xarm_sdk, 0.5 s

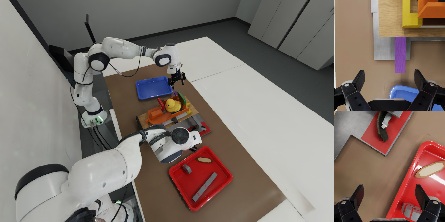R 502 -260 139, 29 18 -94, 54 -84 1, 88. L 696 207 170, 11 -22 -97, -99 -2 -11, 87. Camera 245 -528 951, 26 55 -79, 90 -43 0
right.set_servo_cartesian([501.6, -259.7, 138.7, 179.6, -20.1, 32.9])
right.set_gripper_position(850)
left.set_servo_cartesian([695.9, 206.9, 169.8, -173.4, -12.8, -90.3])
left.set_gripper_position(843)

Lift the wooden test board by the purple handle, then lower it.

right.set_servo_cartesian([501.8, -259.5, 139.2, 179.6, -20.1, 33.0])
left.set_servo_cartesian([688.8, 249.1, 144.1, -175.3, -11.9, -90.2])
left.set_gripper_position(847)
